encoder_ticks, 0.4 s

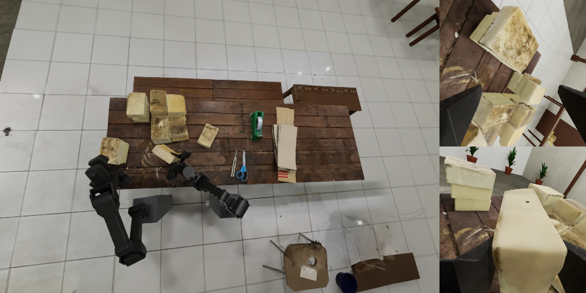R joints 53 96 40 42 3 -19, 290 108 152, 63 74 -23, 77 -55 32, 44. L joints 21 52 62 -54 0 -104, 244 351 255, 66 25 -71, 56 46 69, 86. Camera 112 -21 1135, 24 -15 -96, -4 -99 15
2648,3138,2503,2530,2081,1836,44,2290,2643,2750,1431,2050,869,86

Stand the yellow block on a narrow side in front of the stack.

2635,3219,2449,2635,2035,2055,20,2290,2643,2750,1431,2050,869,86
